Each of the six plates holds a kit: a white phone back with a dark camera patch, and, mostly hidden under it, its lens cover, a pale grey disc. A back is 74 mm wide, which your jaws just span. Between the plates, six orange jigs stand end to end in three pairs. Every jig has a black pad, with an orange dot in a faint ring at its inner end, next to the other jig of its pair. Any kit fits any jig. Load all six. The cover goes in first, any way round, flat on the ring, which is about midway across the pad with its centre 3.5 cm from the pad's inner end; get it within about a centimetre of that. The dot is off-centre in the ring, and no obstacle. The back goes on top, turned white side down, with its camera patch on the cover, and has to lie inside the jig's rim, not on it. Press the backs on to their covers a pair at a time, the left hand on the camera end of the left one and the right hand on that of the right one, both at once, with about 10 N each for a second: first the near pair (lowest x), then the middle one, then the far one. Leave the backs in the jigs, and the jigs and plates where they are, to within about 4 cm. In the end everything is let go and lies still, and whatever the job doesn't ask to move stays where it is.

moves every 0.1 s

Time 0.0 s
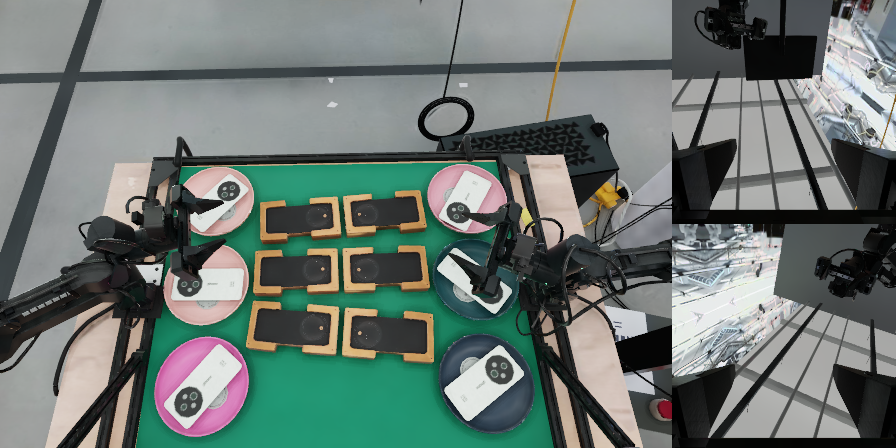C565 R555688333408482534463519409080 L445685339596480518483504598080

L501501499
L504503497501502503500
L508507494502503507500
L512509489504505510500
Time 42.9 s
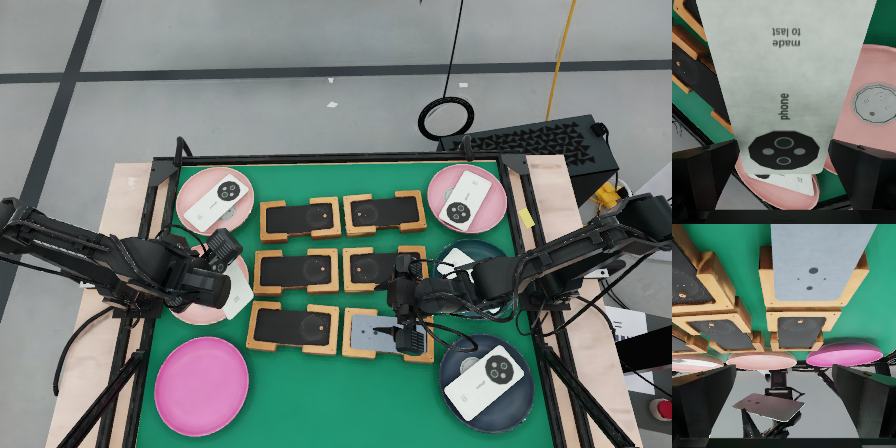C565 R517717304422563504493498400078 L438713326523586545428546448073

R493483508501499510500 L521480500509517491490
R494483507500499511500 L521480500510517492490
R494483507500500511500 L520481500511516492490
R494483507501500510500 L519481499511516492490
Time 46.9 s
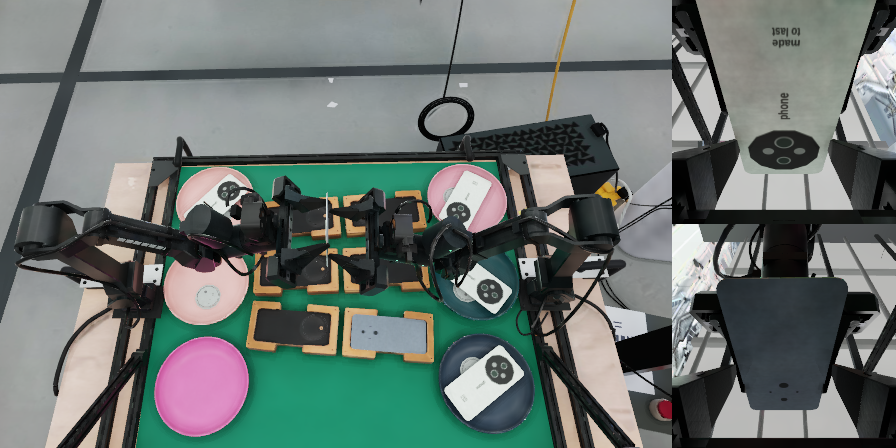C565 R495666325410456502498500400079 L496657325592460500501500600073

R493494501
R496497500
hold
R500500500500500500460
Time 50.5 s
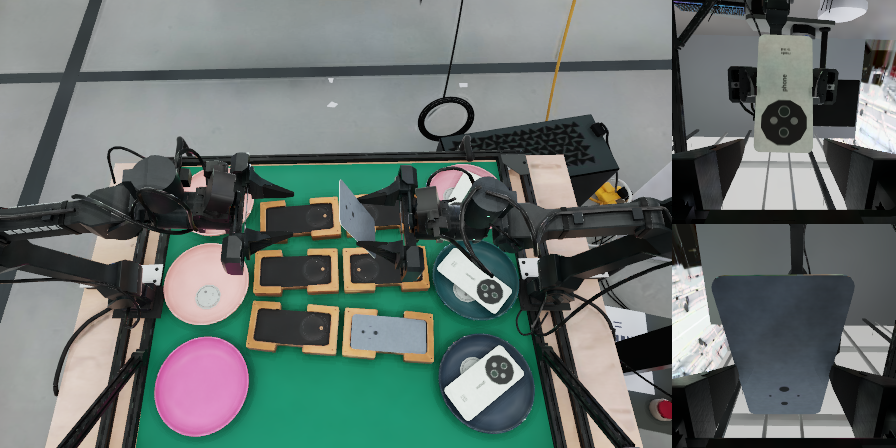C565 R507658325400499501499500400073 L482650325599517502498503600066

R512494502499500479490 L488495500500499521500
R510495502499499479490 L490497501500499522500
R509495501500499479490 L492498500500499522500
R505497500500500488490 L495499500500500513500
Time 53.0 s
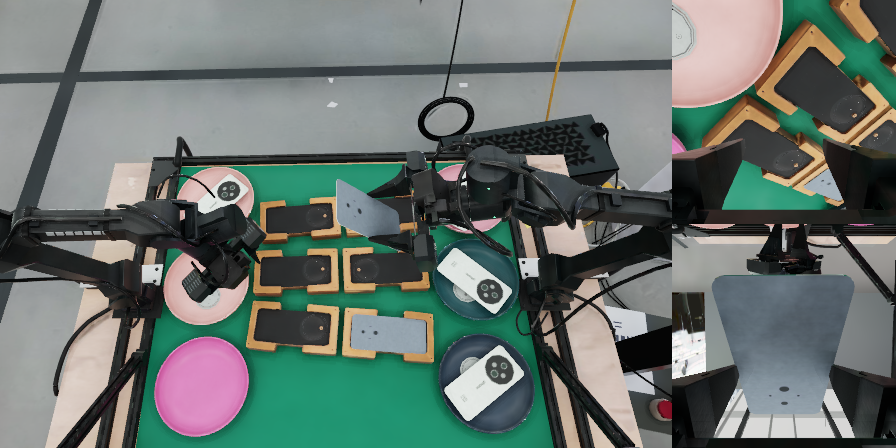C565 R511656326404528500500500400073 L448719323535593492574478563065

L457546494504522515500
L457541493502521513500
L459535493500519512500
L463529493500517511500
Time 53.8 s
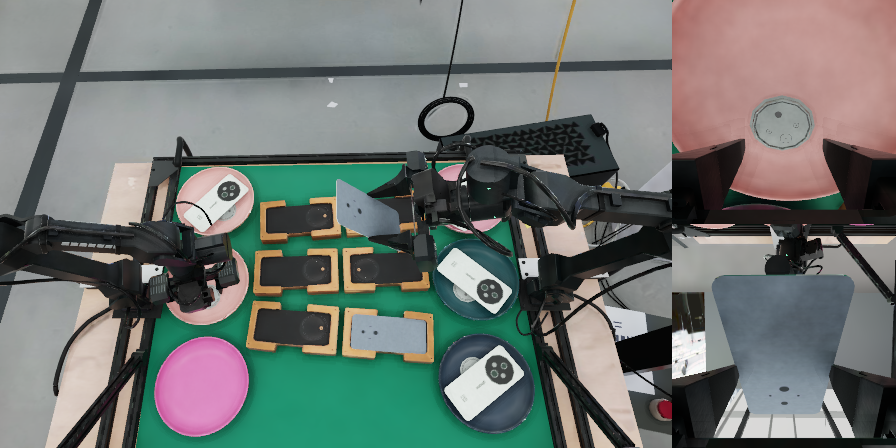C565 R511656326404528500500500400073 L422741318504599484597500525065

L496503499
hold
hold
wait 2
R504512504501501496490
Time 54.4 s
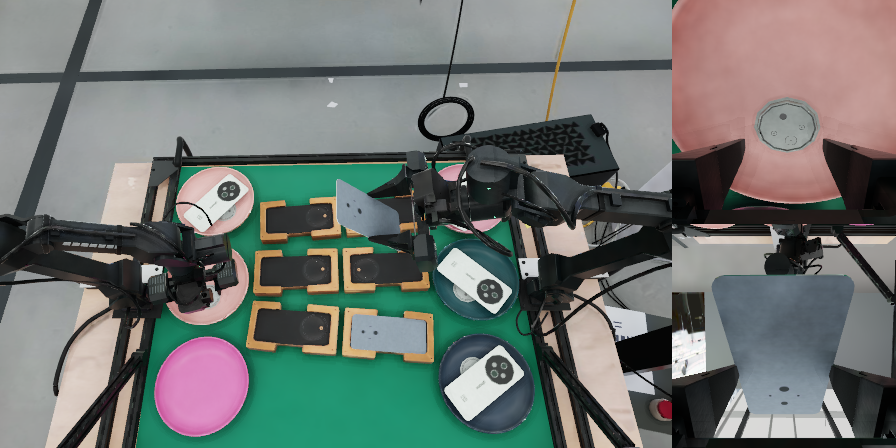C565 R512656326404529500500500400073 L421741318503599483597501524065

R516541513503502487490
R535577523505503475490
R557605526505503465490
R576616522502501460490
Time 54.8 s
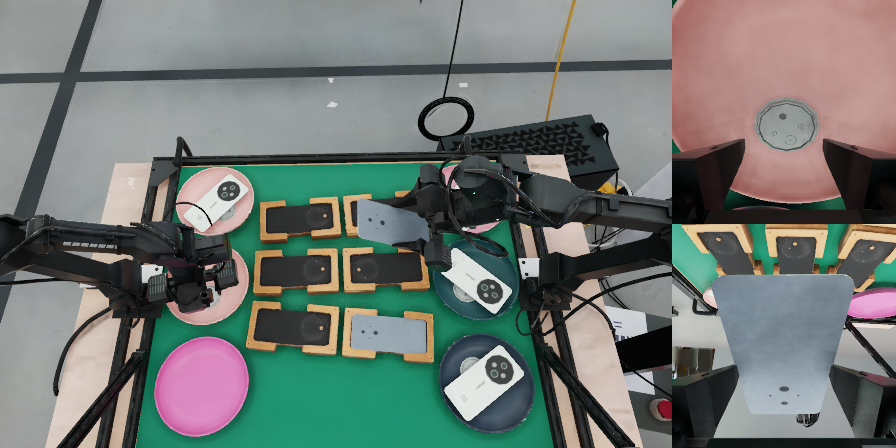C565 R529688335421561506497507400073 L421741318503598483597501524065

R587612511498499460490
R587596499494499464490
R574572491493499472490
R548542491494499483490
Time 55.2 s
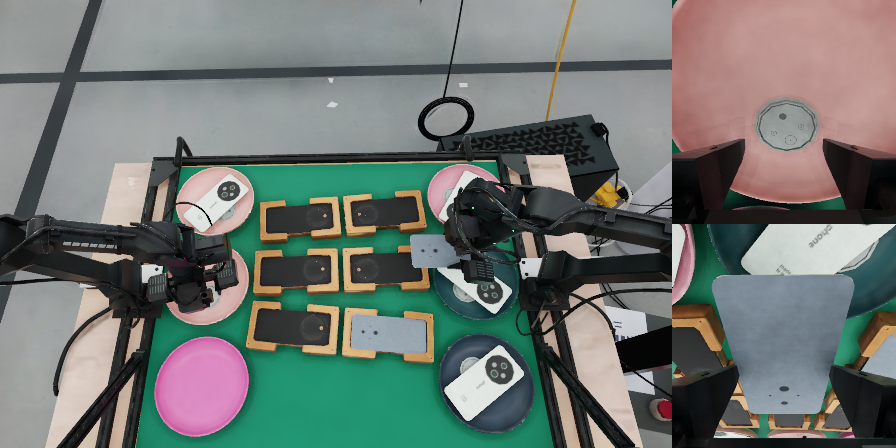C565 R560722336455589500501501400073 L421741318503598483597501524065

R520516495497499493490
R504503499
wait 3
L499502500
L499503500
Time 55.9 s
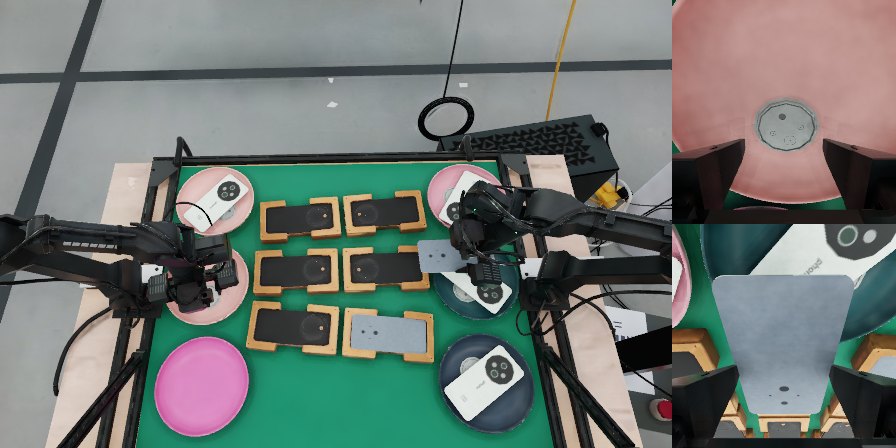C565 R563724335458591499502499400073 L421742318503598483597501524065

L500505500
L499505500
L499505500
L499505499
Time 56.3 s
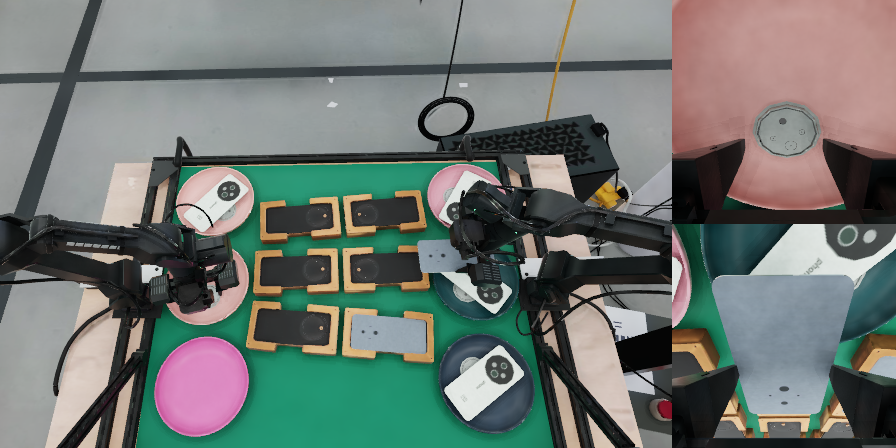C565 R563724335458591499502499400073 L421744318503598483597501524065

L500505500
L499503500
L499503500
L499503500
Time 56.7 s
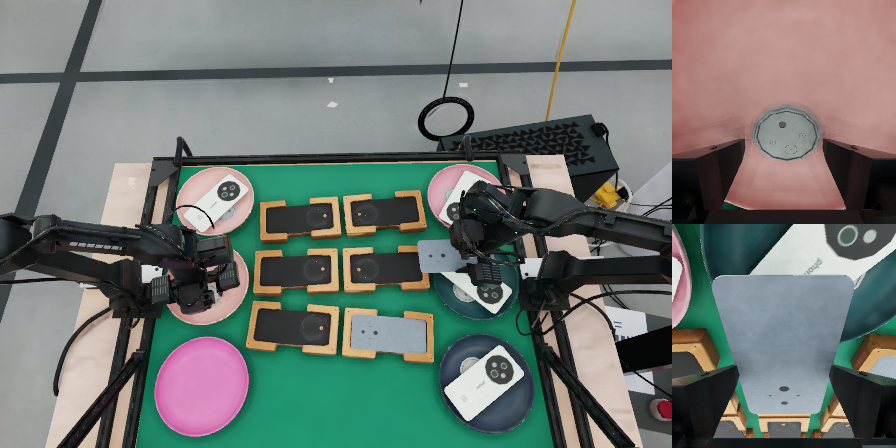C565 R563724335458591499502499400073 L421745318503598483597501524065

L499503500
L500503500
L500503499
L500500500
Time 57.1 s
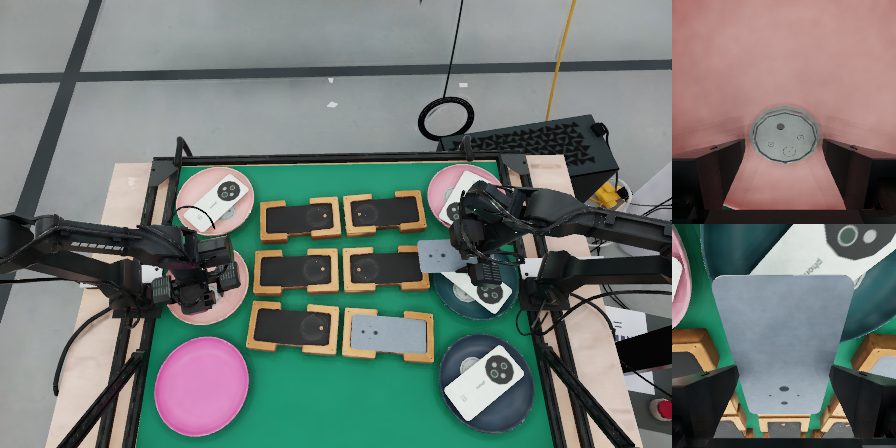C565 R563724335458591499502499400073 L422745318504598483597501524065

L500500500
L500500500
hold
L500500500500500500460
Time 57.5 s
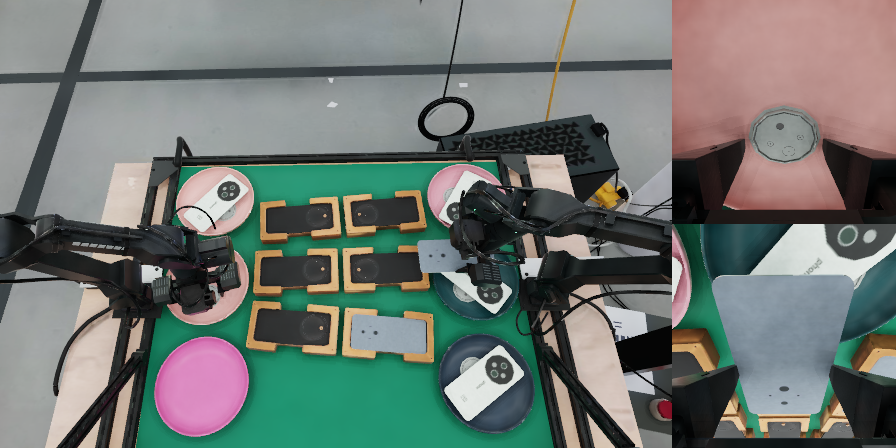C565 R563724335458591499502499400073 L422745318503598483597501524059

L500500500500500500460
L499500500500500500460
L499500500500500500460
L500500500500500500460
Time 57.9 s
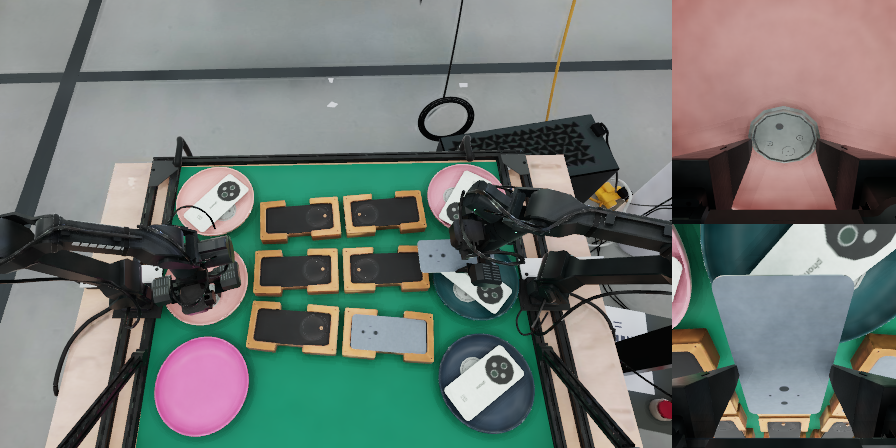C565 R563724335458591499502499400073 L422745318503598483597501524053

L501489499
L503478500
L508472500
L512472500
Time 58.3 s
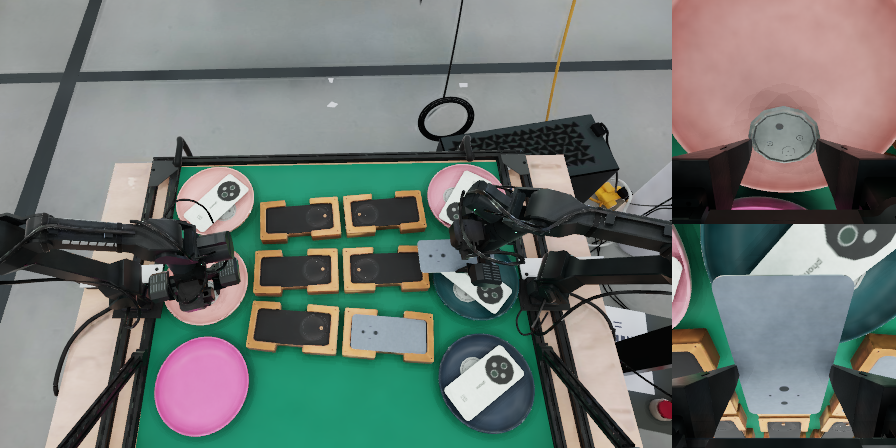C565 R563724335458591499502499400073 L424737318503598483597501524053

L510483500
L503494500
hold
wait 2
L503499501
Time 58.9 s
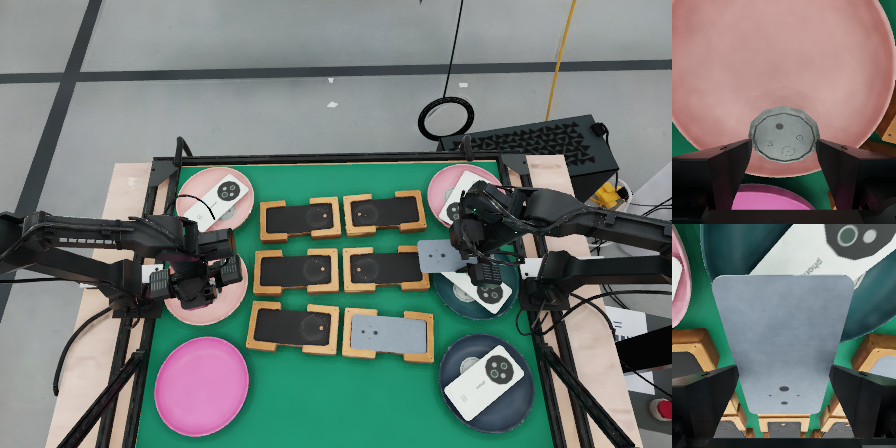C565 R563724335458591499502499400073 L425734317503598483597501524053

L508496502500497500490
L515493503501493500490
L523489505501490500490
L531487506501487500490
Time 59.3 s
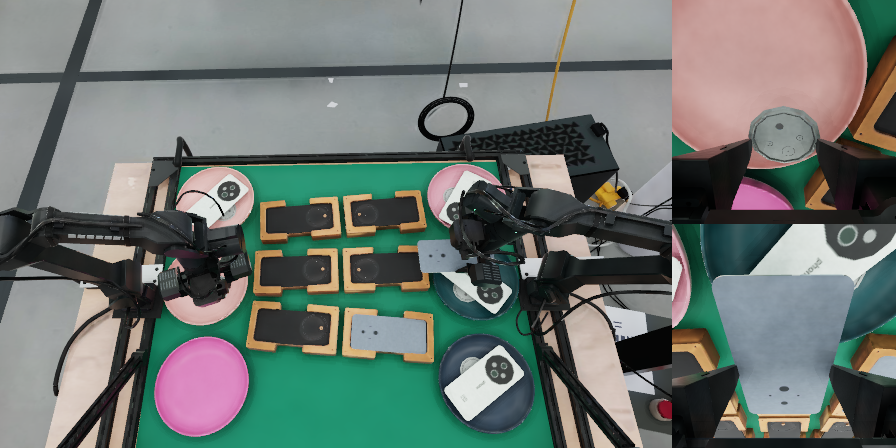C565 R563724335458591499502499400073 L432731319505599484594501533053

L538486508501484500490
L544485509501482500490
L549486510501480500490
L553487511501478500490
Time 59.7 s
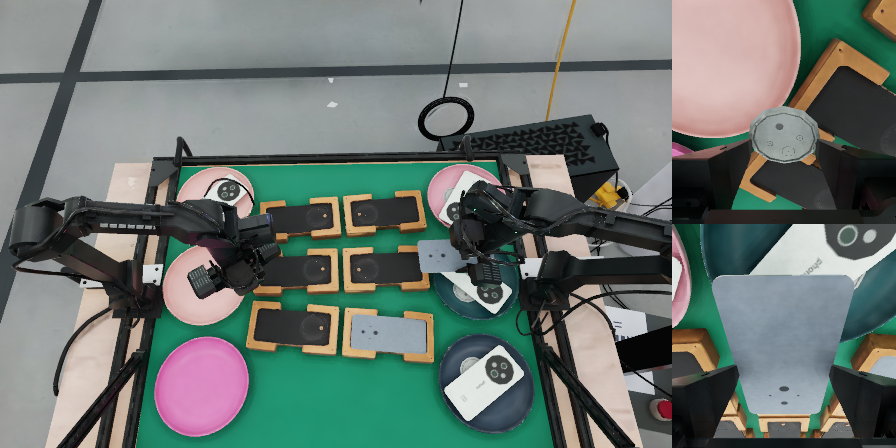C565 R563724335458591499502499400073 L450726323508599487583501556053

L556490511501477499490
L558493510501476499490
L559497510500475499490
L560500510500475499490
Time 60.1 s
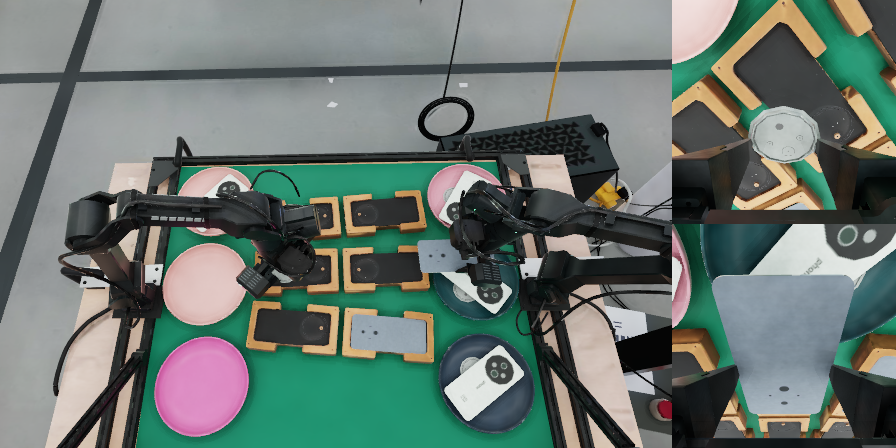C565 R563724335458591499502499400073 L470724327511599491563499578053

L558503509500475498490
L555507509499475498490
L552510507499476498490
L548512507499477498490
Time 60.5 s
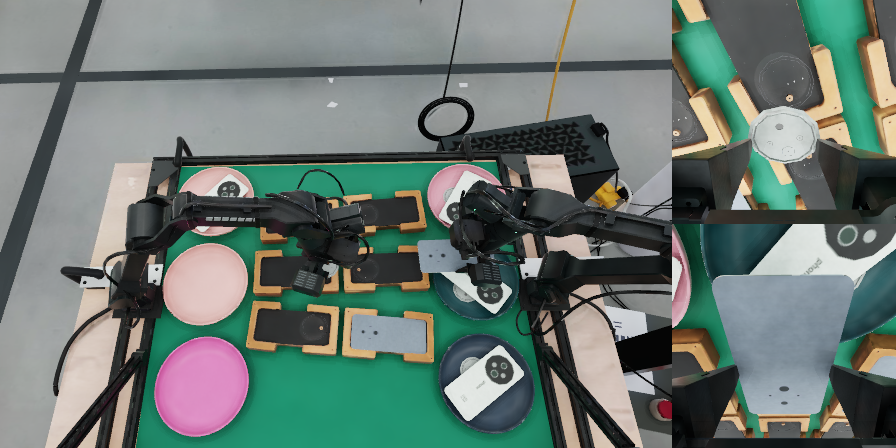C565 R563724335458591499502499400073 L495728331516599496529499596053

L543513505499479497490
L539514506499481497490
L533515504498483498490
L527513504498485498490
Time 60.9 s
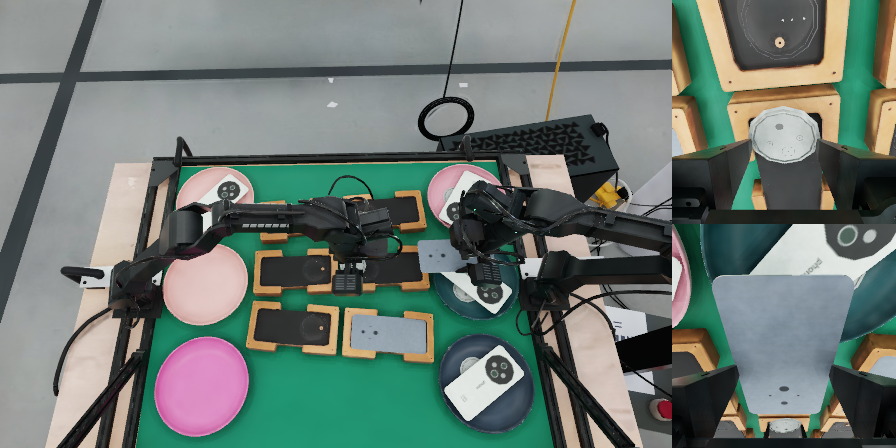C565 R563724335458591499502499400073 L509734334519598499503500600053

L521511502499488498490
L515508502500492499490
L509505501500495499490
L503502501
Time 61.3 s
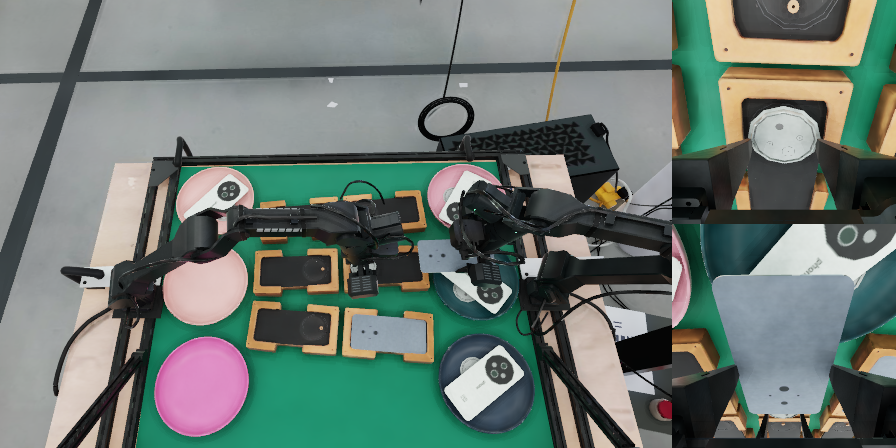C565 R563724335458591499502499400073 L514738334521598501493500600053

hold
hold
hold
hold
L500501500
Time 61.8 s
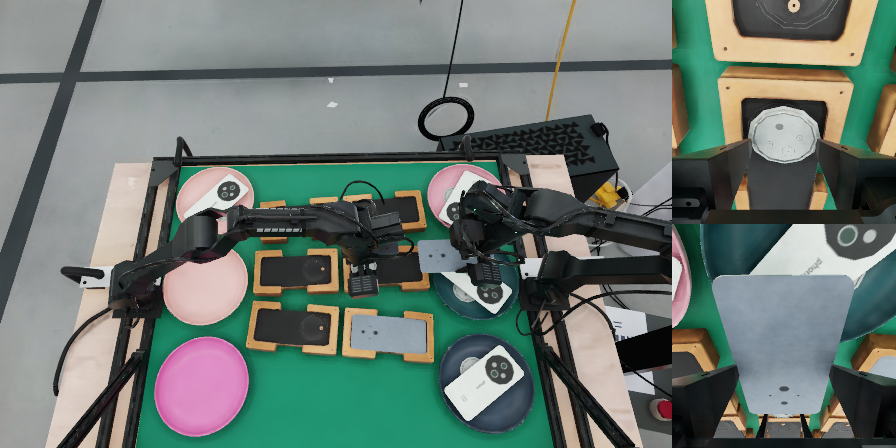C565 R563724335458591499502499400073 L514738334521598501493500600053

L500504500
L501505500
L500504500
L500504500
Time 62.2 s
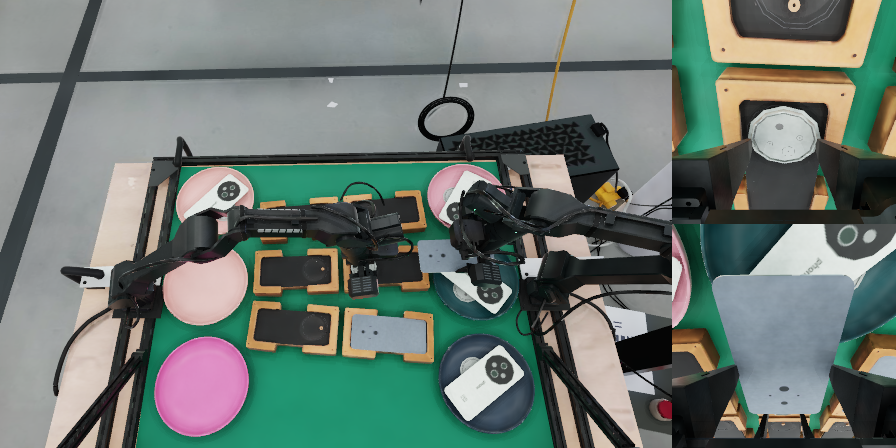C565 R563724335458591499502499400073 L515739334521598501493500600053

L500505499
L500505499
L500504500
L500503501
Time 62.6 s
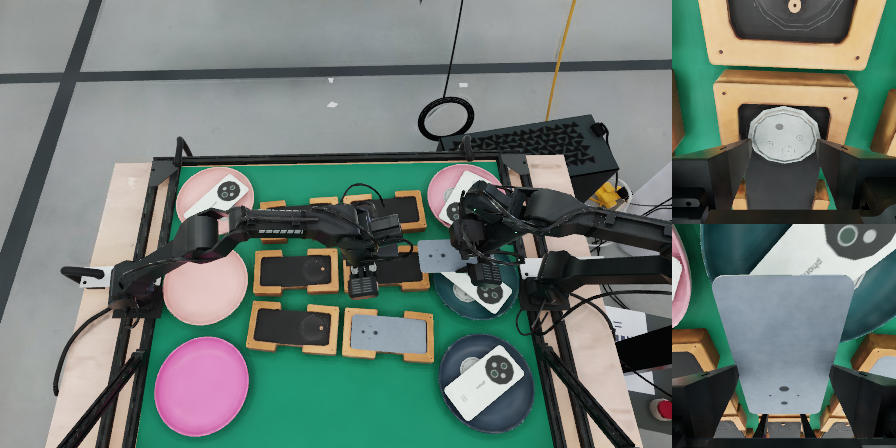C565 R563724335458591499502499400073 L515741334521598501493500600053

L499503500
L500504500
L500504500
L500502500
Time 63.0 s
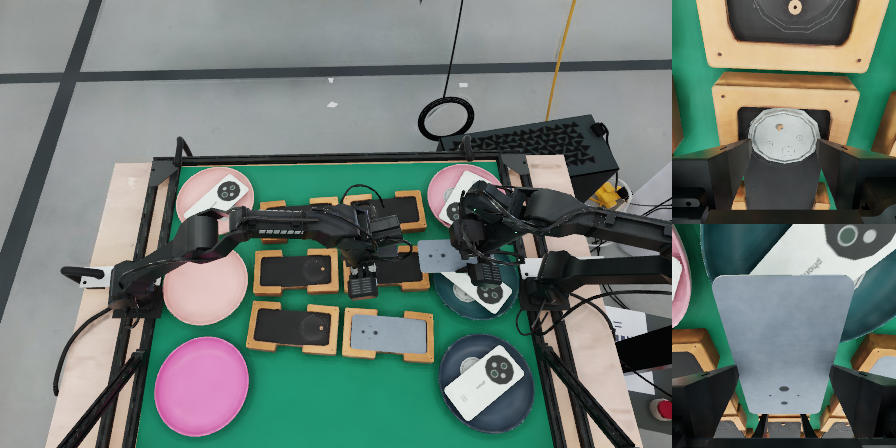C565 R563724335458591499502499400073 L514741334521598501493500600053

L500500500
L500500500
hold
hold
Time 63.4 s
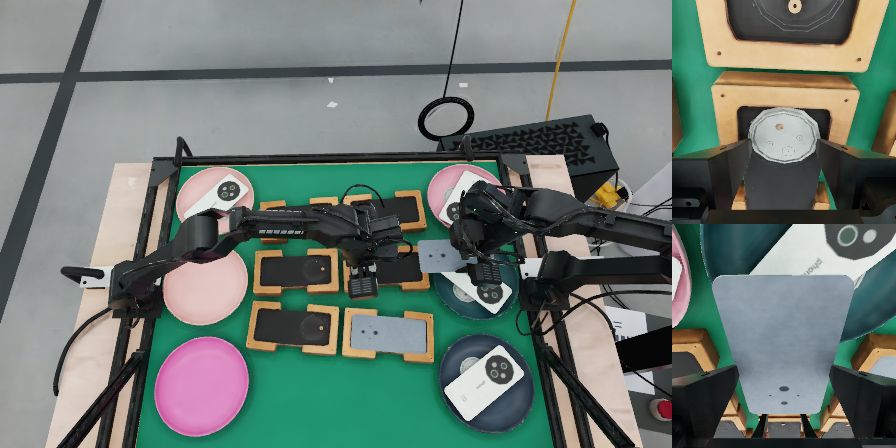C565 R563724335458591499502499400073 L515741334521598501493500600053

hold
L500500500500500500514
L499501500500500500508
L500500500500500500506
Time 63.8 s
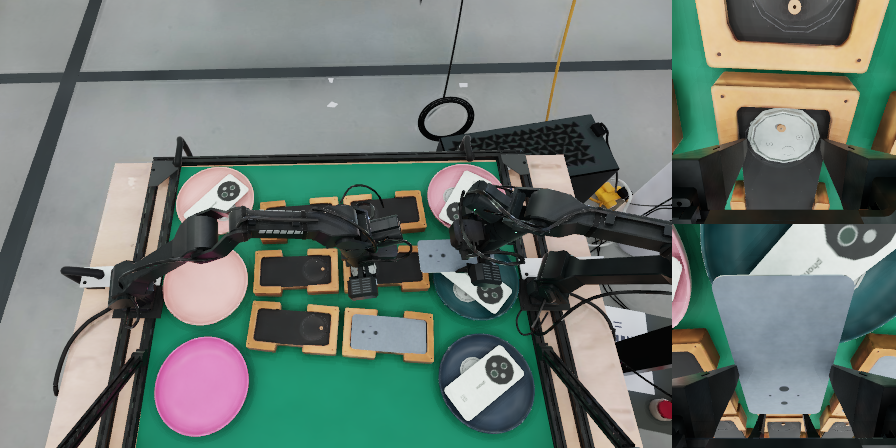C565 R563724335458591499502499400073 L514741334521598501493500600061

hold
hold
hold
L500491500
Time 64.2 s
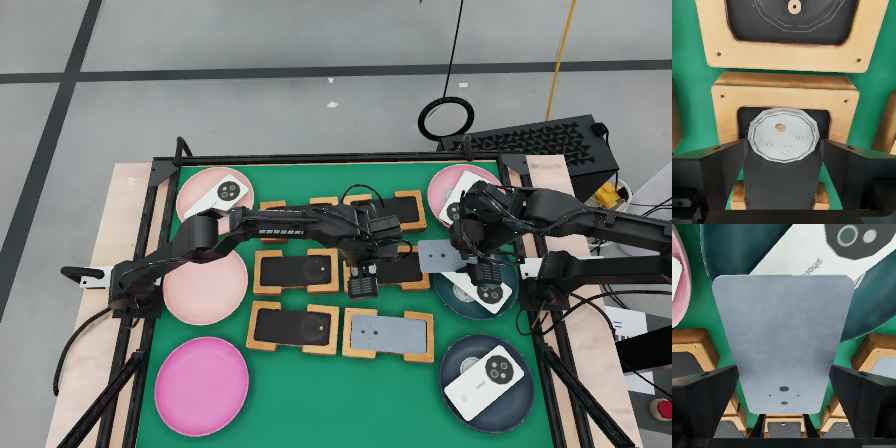C565 R563724335458591499502499400073 L514741334521598501493500600061

L500482500
L487471508500496499518
L473464517501493498518
L465467522501491497512
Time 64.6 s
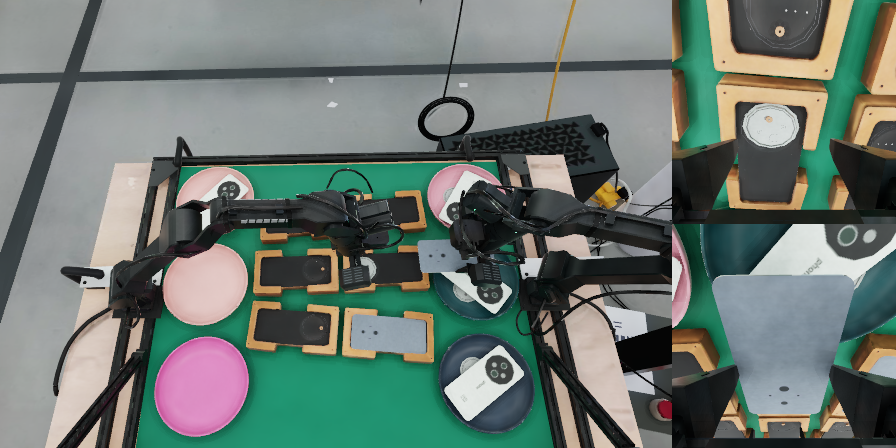C565 R563724335458591499502499400073 L508730338522597503487500599078

L464471523501490497500
L479485513501494499500
L493494504
hold
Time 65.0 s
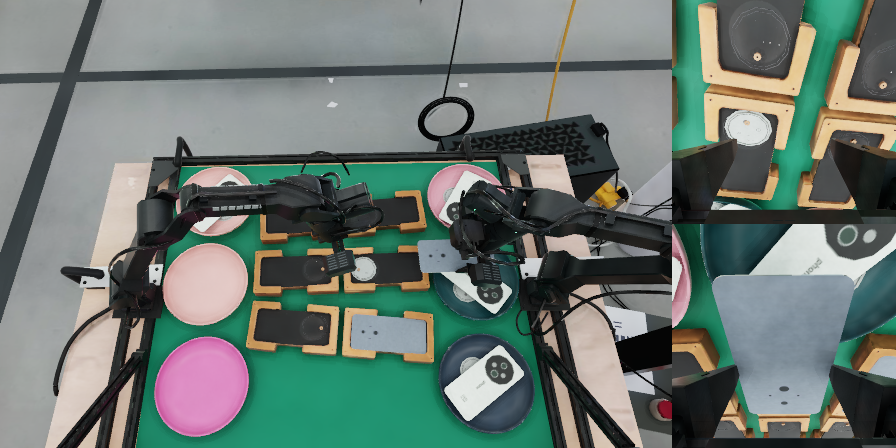C565 R563724335458591499502499400073 L501724343524597506480499598078

hold
hold
L499500503
L494501512500498499500
L486503525500494499500
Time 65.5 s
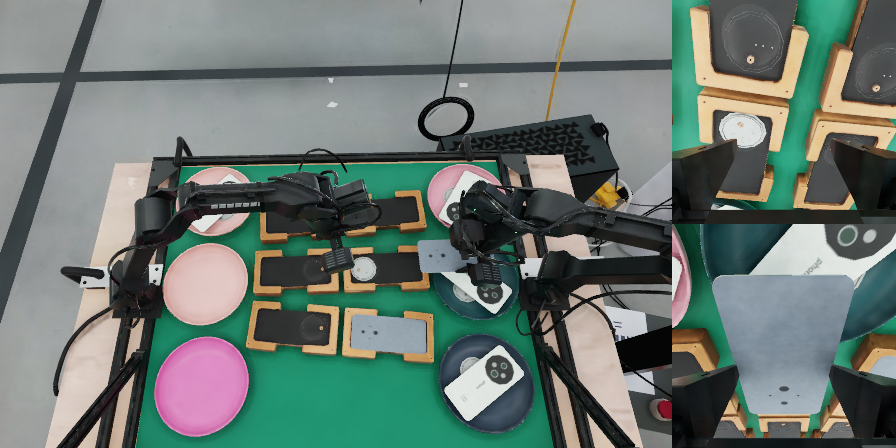C565 R563724335458591499502499400073 L499724346524597507478499597079

L478504537500492498500
L470505545500490497500
L461507550500488497500
L453509552500486496500
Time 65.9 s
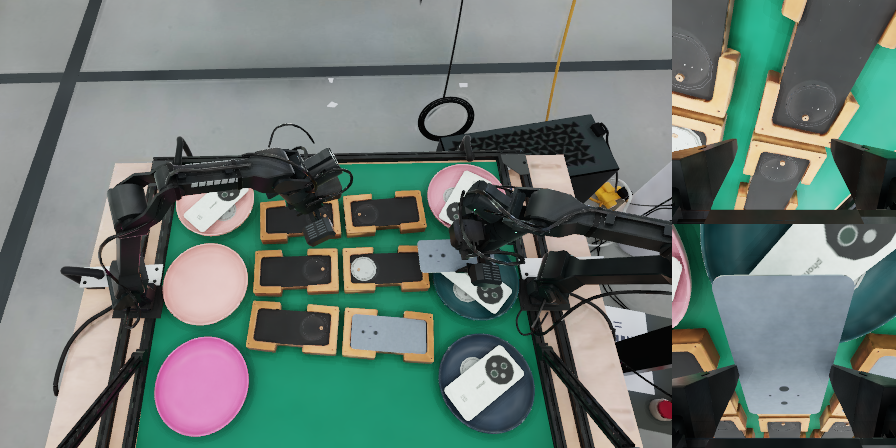C565 R563724335458591499502499400073 L485727364526596511463500593079

L446510551501486496500
L439512547501485496500
L435514540501485496500
L433515533502485496500
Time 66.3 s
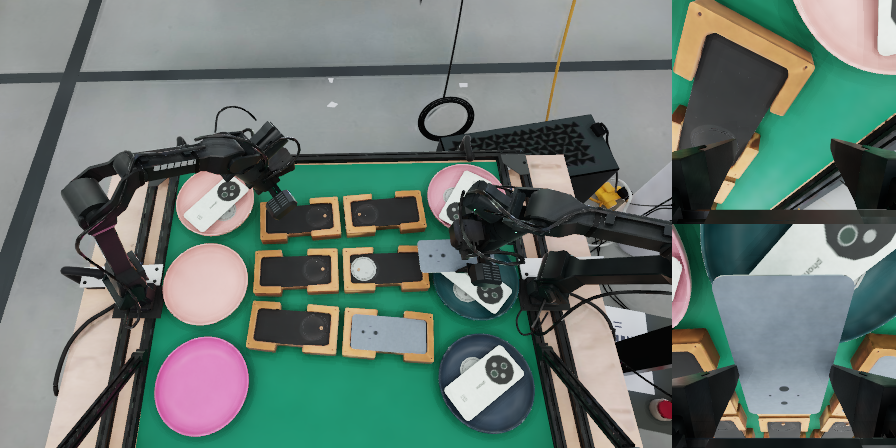C565 R563724335458591499502499400073 L460731381528594518444501583079

L434516525503485497500
L437515517503486497500
L443514510502488497500
L450513504502489497500
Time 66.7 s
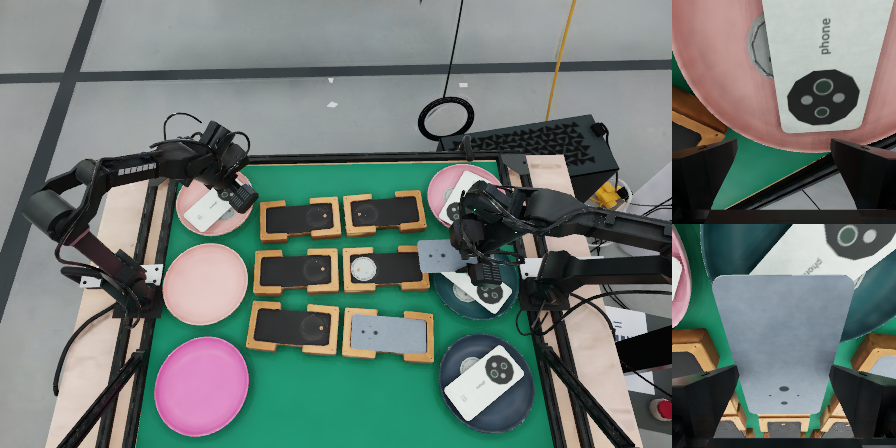C565 R563724335458591499502499400073 L438737386528592526431501573079

L461511501502491498500
L472508499502494499500
L483505500501496499500
L493502500
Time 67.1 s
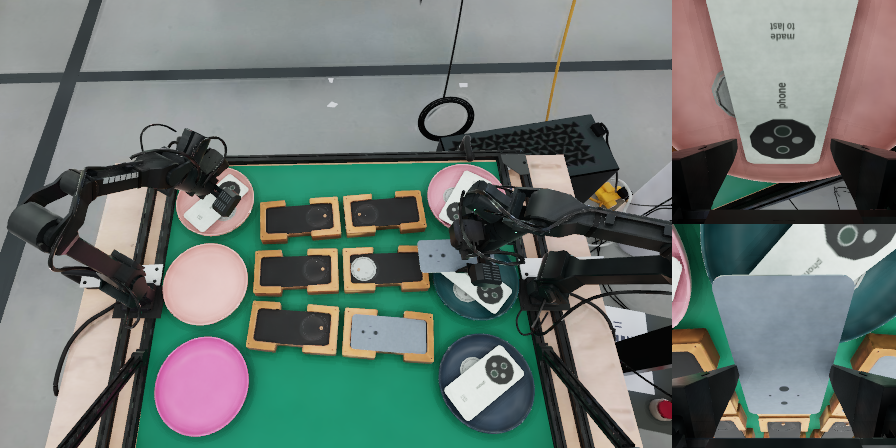C565 R563724335458591499502499400073 L425740386527591530424501565079

hold
hold
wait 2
R496500501
R486501503
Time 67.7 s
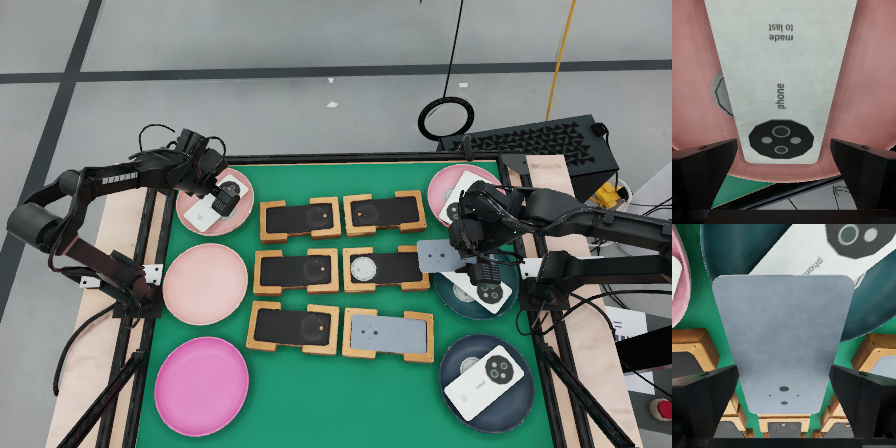C565 R562724335459591498502499400073 L425740386527591531424501565079

R471501505
R458505506
R449510505
R444515502
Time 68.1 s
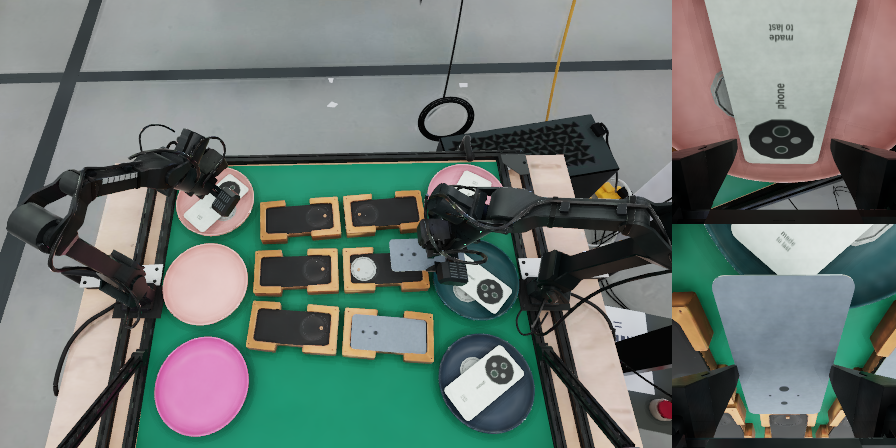C565 R545728337459591498502499400073 L425740386527591530424501565079

R445520498
R450521495500500501490
R461519494
R477514495
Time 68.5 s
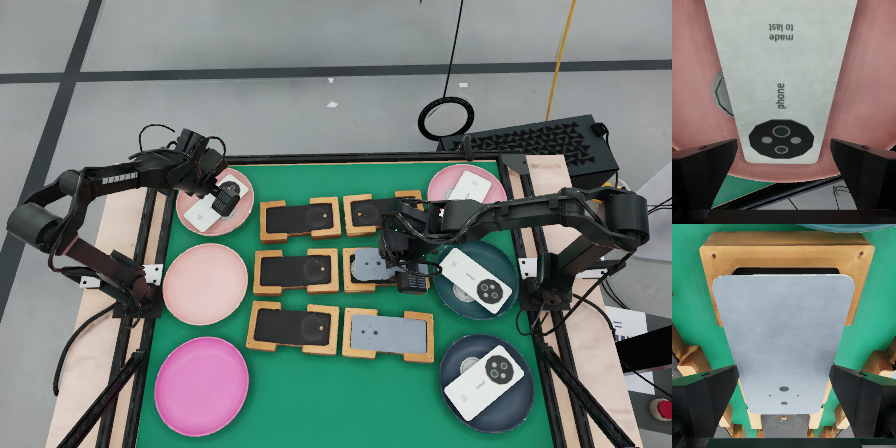C565 R527736334459591498502499400073 L425740386527591531424501565079

R490506498
R498501500
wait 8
R499501500 L500501500
R500503500 L500504500
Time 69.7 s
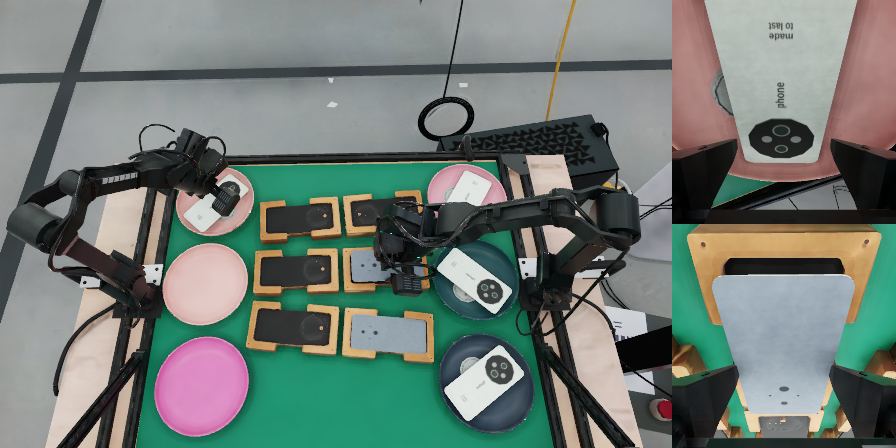C565 R526737334458591499502499400073 L425740386528591531424501565079

R500504500 L500505500
R500505500 L500505500
R500504501 L500504500
R500503500 L500504499
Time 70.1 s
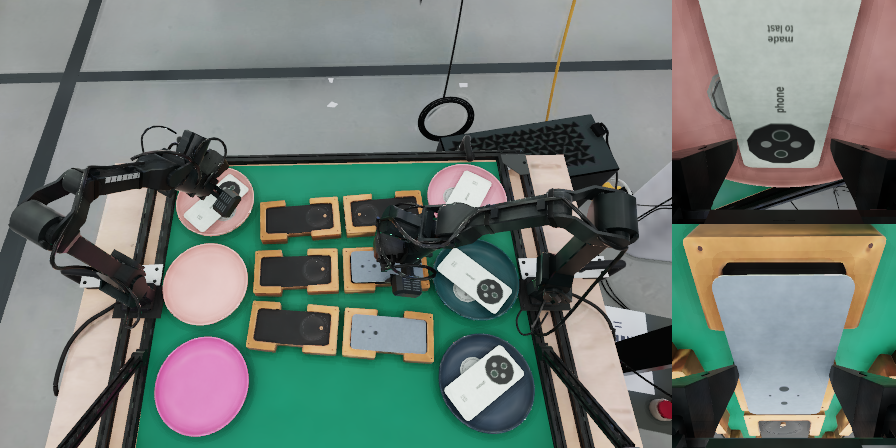C565 R526738334458591499502499400073 L425742386528591531424501565079

R500503500 L500504499
R500503500 L500505499
R500503500 L500505500
R500503500 L499505500
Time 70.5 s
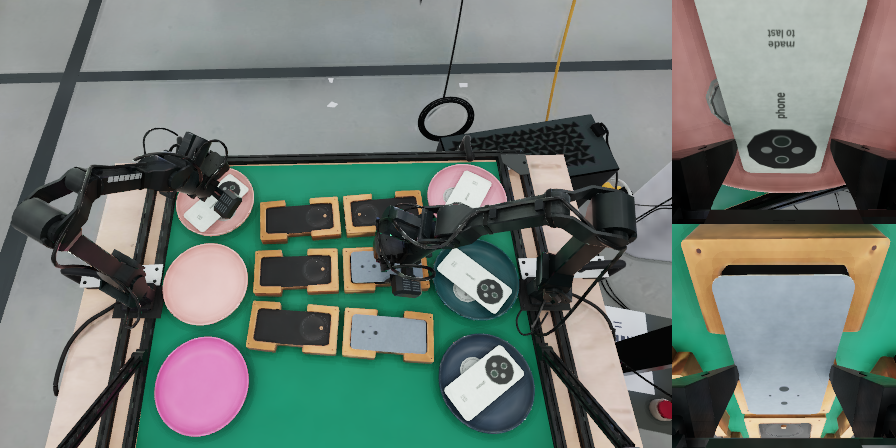C565 R526739334458591499502499400073 L425743386528591531424501565079

R500502500 L499505499
R500502500 L499503499
R501504500
R501504500
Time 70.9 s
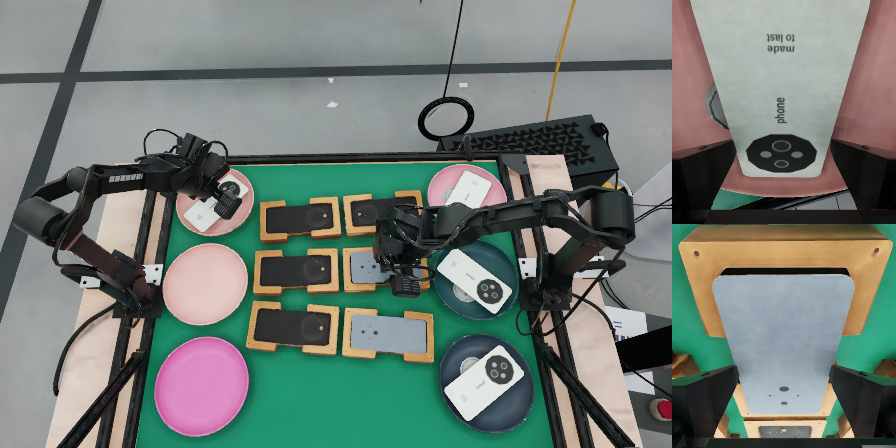C565 R526740334458591499502499400073 L425744386528591531424501565079

R500504500
R500504499
R501504500
hold
